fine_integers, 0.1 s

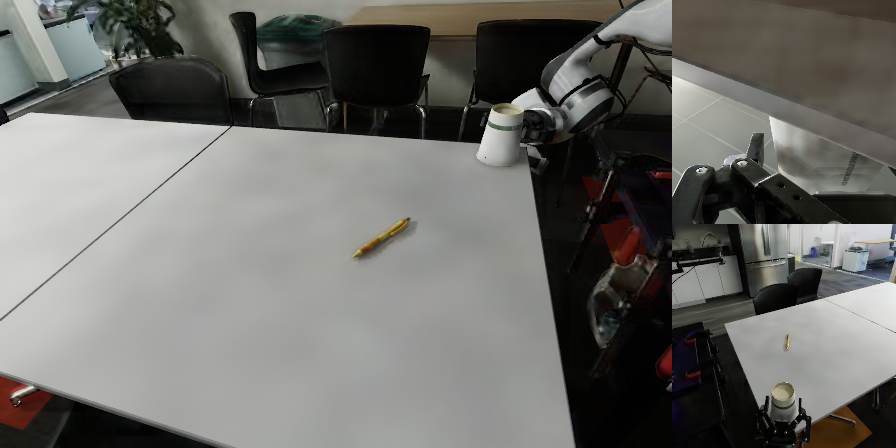R 350 -323 72, 54 78 30, -82 57 1, 88. Camera 460 494 427, 25 -75 -61, -96 -26 -7
34996,-32257,7221,-5989,11606,8356,8780

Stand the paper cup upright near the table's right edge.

35002,-32258,7227,-5990,11605,8355,6696
